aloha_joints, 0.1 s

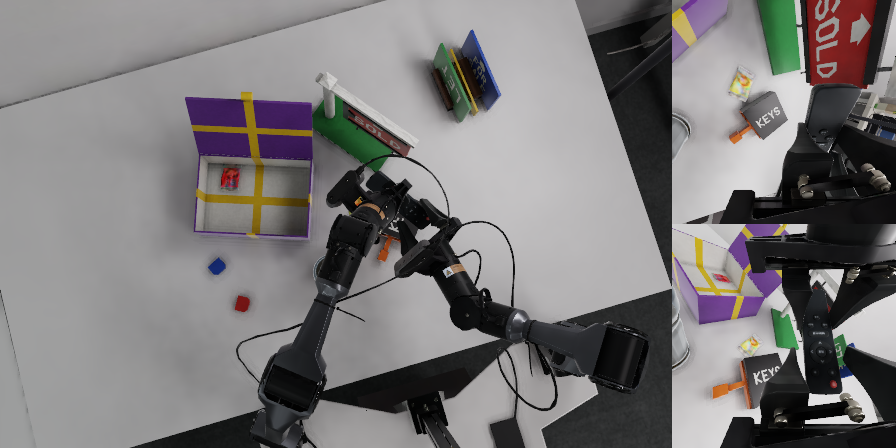R joints 55 85 -40 76 -42 -88, 329 -71 179, 91 17 -38, 38 -75 55, 61. L joints -39 110 -101 -13 54 -61, 373 -41 190, 29 -47 -83, 37 -75 55, 40. Camera 223 105 1470, 10 -2 -99, -27 -96 -1
[-0.678, 1.917, -1.760, -0.220, 0.935, -1.065, 0.40, 0.958, 1.475, -0.700, 1.328, -0.734, -1.528, 0.61]

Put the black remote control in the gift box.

[-0.678, 1.917, -1.760, -0.220, 0.935, -1.065, 0.25, 0.991, 1.446, -0.683, 1.371, -0.757, -1.556, 0.62]
